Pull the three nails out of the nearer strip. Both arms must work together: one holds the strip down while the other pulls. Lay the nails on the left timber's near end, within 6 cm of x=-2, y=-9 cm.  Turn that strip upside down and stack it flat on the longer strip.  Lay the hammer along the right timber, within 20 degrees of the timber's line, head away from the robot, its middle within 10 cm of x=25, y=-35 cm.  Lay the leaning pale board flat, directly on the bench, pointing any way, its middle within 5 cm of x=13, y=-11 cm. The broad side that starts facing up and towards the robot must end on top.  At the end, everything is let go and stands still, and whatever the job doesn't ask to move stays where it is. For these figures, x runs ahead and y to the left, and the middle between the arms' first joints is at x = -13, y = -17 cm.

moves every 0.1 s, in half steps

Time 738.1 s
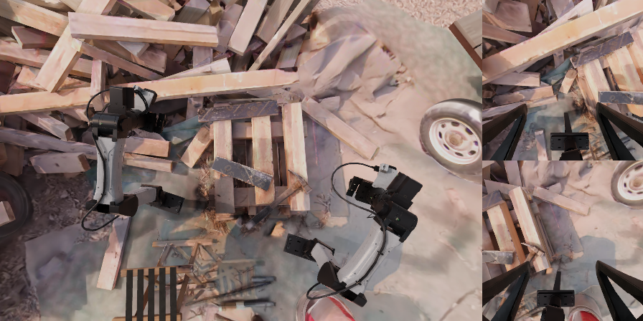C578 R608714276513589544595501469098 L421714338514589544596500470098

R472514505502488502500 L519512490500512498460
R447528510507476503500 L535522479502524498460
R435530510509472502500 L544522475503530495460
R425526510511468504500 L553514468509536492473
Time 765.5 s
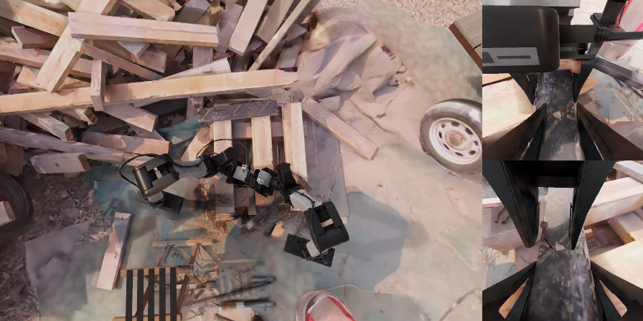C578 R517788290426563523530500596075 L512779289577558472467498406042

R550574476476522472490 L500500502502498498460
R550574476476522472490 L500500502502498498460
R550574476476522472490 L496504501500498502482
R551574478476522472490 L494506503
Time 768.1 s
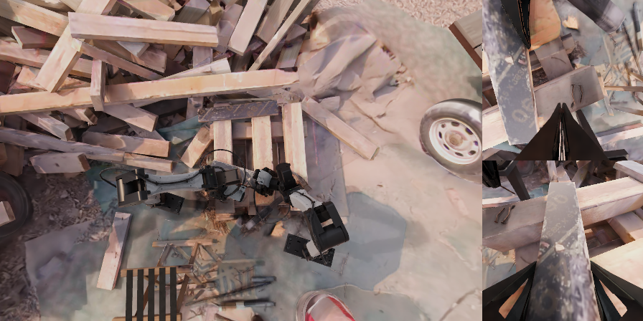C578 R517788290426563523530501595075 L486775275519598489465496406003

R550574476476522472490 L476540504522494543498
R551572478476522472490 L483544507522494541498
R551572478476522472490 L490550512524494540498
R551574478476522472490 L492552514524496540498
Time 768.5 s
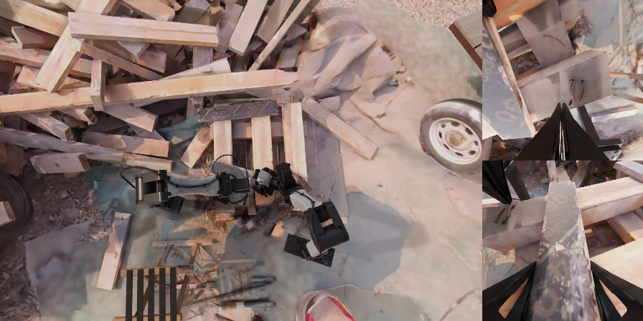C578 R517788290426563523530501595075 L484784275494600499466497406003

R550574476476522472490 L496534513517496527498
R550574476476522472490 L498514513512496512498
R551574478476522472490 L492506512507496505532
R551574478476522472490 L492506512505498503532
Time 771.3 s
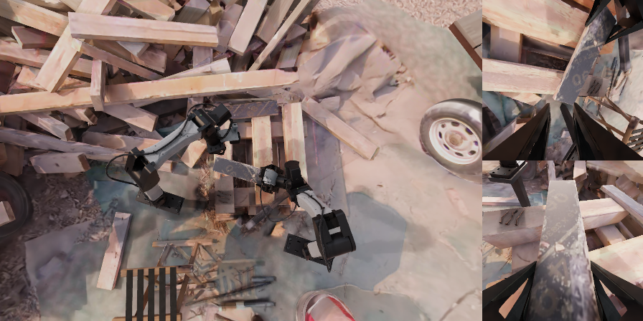C578 R522779294423557528526488596075 L481753318525595480524474406034

R499450529537486515490 L502468575484480481500
R499462518527488511490 L500474557486486482500
R500466524531486513490 L510484531488480478540
R502464534541482513490 L517492513489474472540
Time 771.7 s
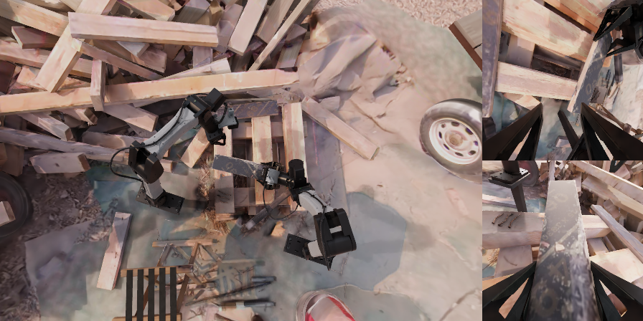C578 R523774298418547533522472593075 L483751329536591480531468410063

R507464537547480514490 L517496505484464468540
R505462538549480513490 L507496493478458470526
R503458538551480513490 L506486491475458466514
R503458538551480511490 L508482488473458464500
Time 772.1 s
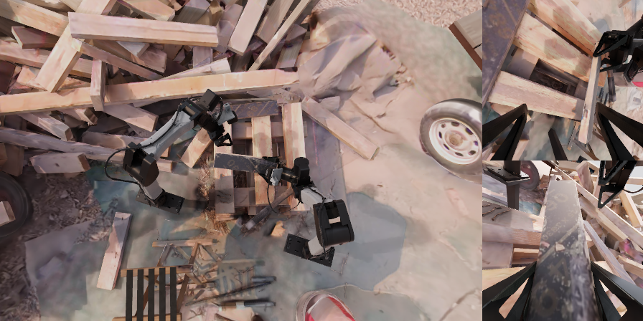C578 R524772304414534537518450585075 L487752332554583486541459419097

R506458542552480508490 L508486486469460463500
R505452548556480508490 L507490484465462464500
R505448550558480505490 L505492483460466463500
R505448550558482505490 L505492481458470461500
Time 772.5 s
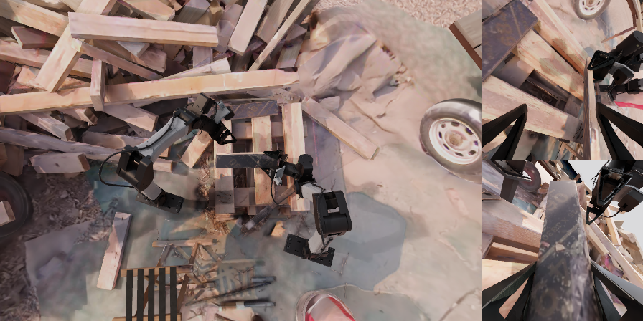C578 R526769310410522537513433573075 L490753333570571490545445430097

R507450548560484503490 L506492478456474461500
R507454548558484503490 L506492477454478460500
R509456547557486501490 L505492473450482461500
R509458549557486500490 L502494469446486461500
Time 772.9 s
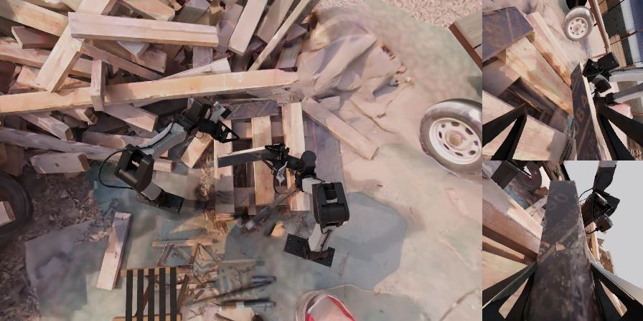C578 R527764317407509535510412547075 L495754334587549491537425446097

R511458547557488498490 L504496467442492464500
R511458547557490498490 L502500465441498466500
R509464535540492499490 L496508468449500479500
R508468533536494497490 L491524465447504488500
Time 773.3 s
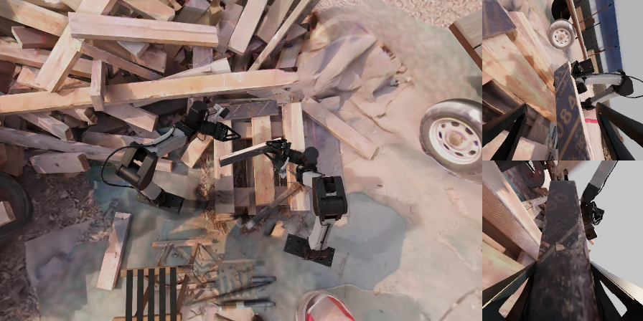C578 R528761322405502530506404526075 L498751332595529486522411461097

R508468533536496497490 L494524471453508486500
R511466537538496497490 L495524472455508488500
R510470533530498498490 L491526471458508494500
R509468527528500499490 L491524471461510497500
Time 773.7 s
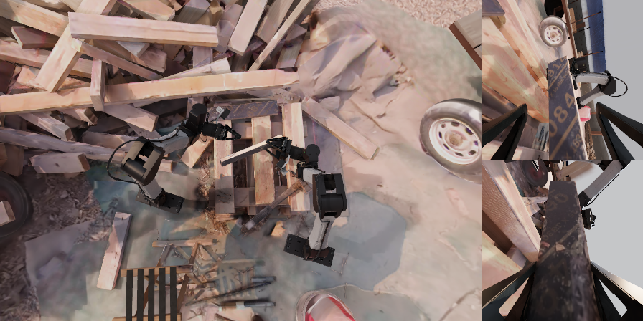C578 R529759325404499527504401511075 L499752331596519480513405473097

R506466523528500499490 L493522471464512494500
R507464525530500498490 L494524469466514494500
R509462527532500498490 L494528467463514497500
R509468525524502500490 L491526471465512500500
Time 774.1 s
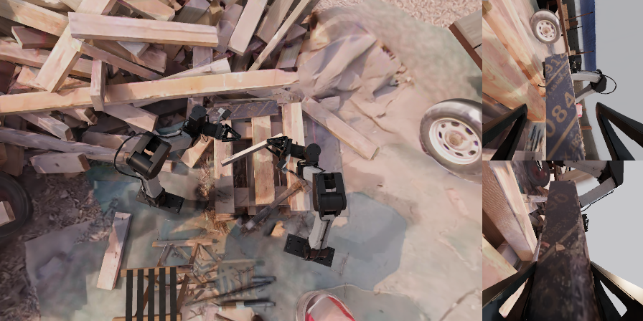C578 R529757325403497524503400500075 L500753330596511475505402479097

R508472523518504499490 L489524474470510504500
R506478521510504500490 L490520478479506506500
R506478521508506500490 L490518479485506505500
R506476523508506500490 L490516481489504504500
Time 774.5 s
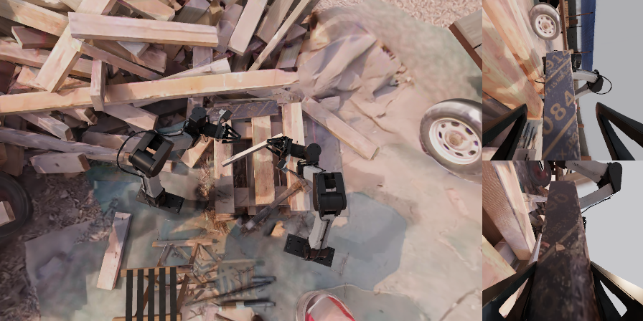C578 R529756325403497523502400496075 L500753329596508472505401487097

R506476523506506501490 L490516481491504504500
R506476521506506501490 L491516483493504503500
R506476521507506503490 L491516483493504503500
R506476521507506503490 L491516483494504503500
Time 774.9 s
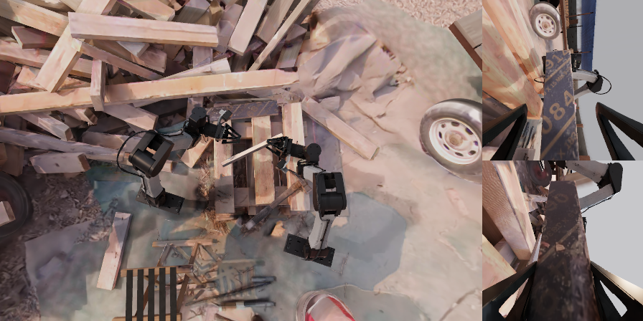C578 R529756325403497523502400495075 L500753329596508472505401488098

R506476521505506503490 L491516483494504503500
R506478521502504502490 L491516483493504503500
R506478521 L491516483494504503500
R506478521502506502490 L491516483494504503500
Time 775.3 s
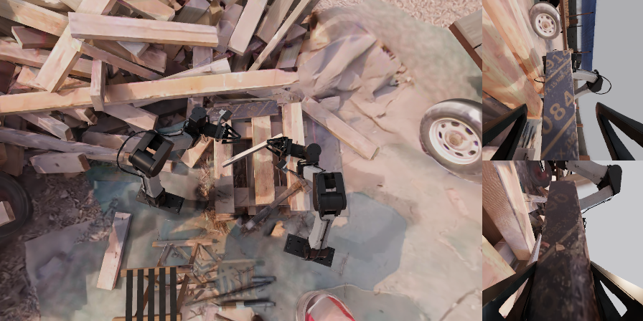C578 R529756325403497523502400494075 L500753329596508472505401489098

R506478523504506501490 L491516483494504503500
R506478523504506501490 L491516483494504503500
R506476523505506503490 L491516483494504503500
R506476523507506503490 L492512487
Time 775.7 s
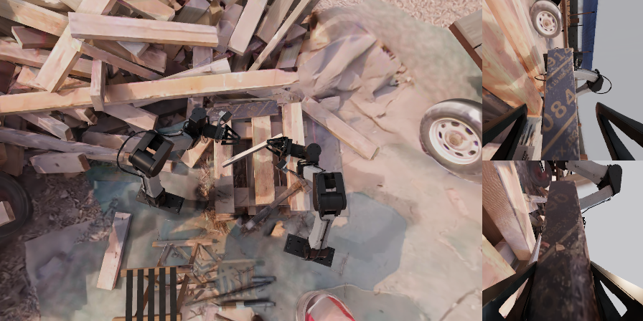C578 R529756325403497522502400494075 L499755327595509471506401491098

R506476523505506503490 L495508493
R506478523502506502490 L497504496
R506478523502506502490 L498504498
R506476523504506501490 L498504498
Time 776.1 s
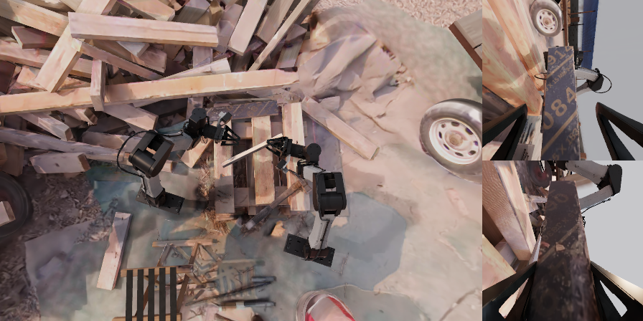C578 R529757325403497522502400495075 L499755327595509470506401491098

R506474523505506503490 L498504498
R506474523507506503490 L498504498
R506476523505506503490
R506476523504506501490
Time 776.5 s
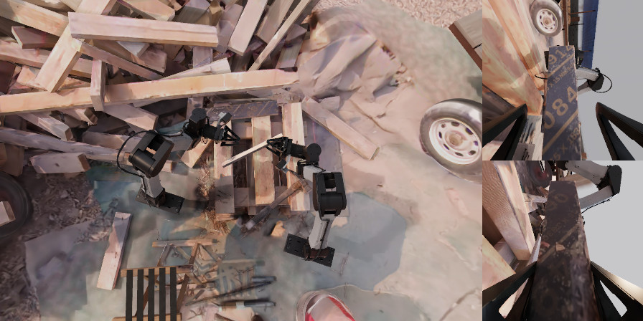C578 R529756325403497522502400494075 L499755326595509470506401491098

R506478523502506502490
R506476523504506501490
R508474523505506503490
R508474523507506503490
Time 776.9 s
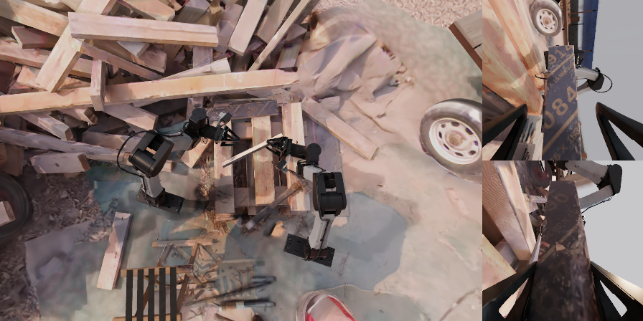C578 R529757325403497522502400495075 L499755326595509470506401491098

R506474523505506503490 L508504480500496498500
R506478523502506502490 L517506462499494496500
R506478523502506502490 L518510466492494500500
R506476523504506501490 L522512476486492503500
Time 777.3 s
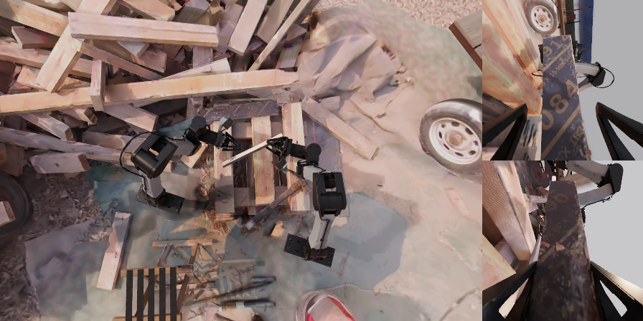C578 R529757325403497522502400495075 L501756320595506469502401487098

R508476523505506503490 L523508483488490502500
R506474523507506503490 L525506481491490504500
R506476523504506501490 L520504488491490504500
R506478523502506502490 L518500497494490501500
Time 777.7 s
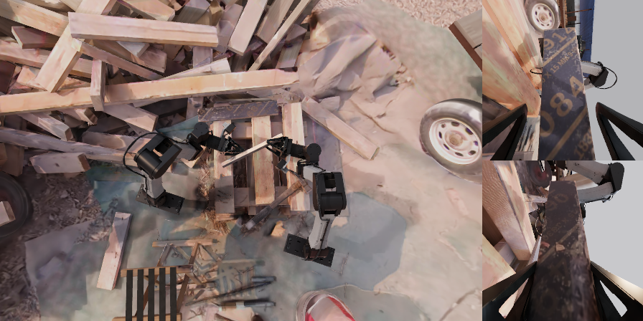C578 R529757325403497522502400495075 L503757316595506470502401489098

R508476523504506501490 L518496501496492501500
R506474521507506503490 L518500499494492503500
R506474521507506503490 L520500496494494501500
R506474523507506503490 L520500496494494501500
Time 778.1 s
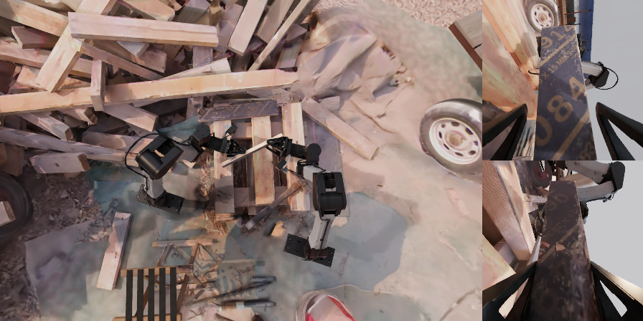C578 R529756325403497522502400494075 L506757314595505470502401489098

R506476523504506501490 L518502497494494503500
R508476523502506502490 L513500502496492503500
R506476523504506501490 L509498506496492501500
R506474523507506503490 L507496507498494500500
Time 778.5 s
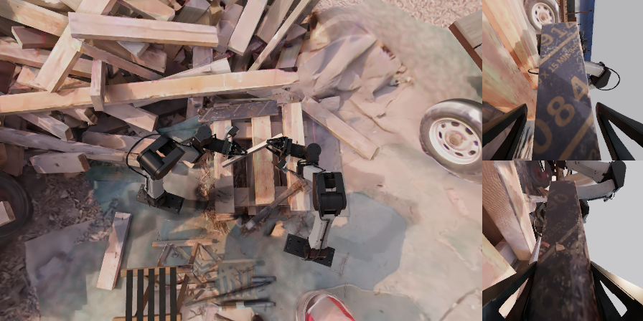C578 R529757325403497522502400495075 L507758313595506471503401490098

R506474523507506503490 L505496507498494500500
R508474523505506503490 L505496507
R508476523502506502490 L505496505
R506478521502506502490 L505496505
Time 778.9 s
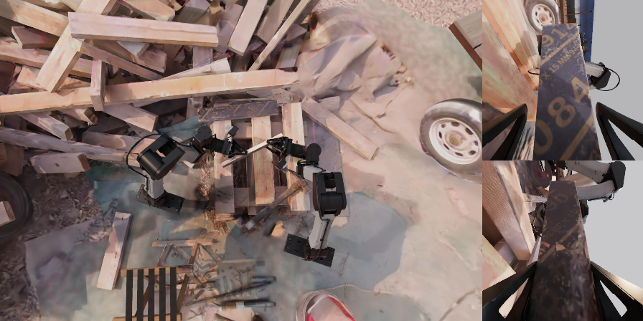C578 R529757325403497522502400495075 L507758313596506471503401490098

R506478521504506501490 L505496505
R506476521505506503490 L505496505
R508476521505506503490 L505496505
R508476521504506501490 L505496505
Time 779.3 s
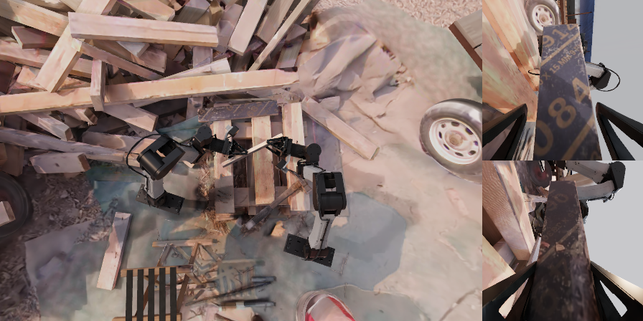C578 R529756325403496522502400494075 L507758313596506472503401490098

R506478523502506502490 L503496504
R506478523504506501490 L502496502
R508476523505506503490 L502496502
R508476523505506503490 L502496500
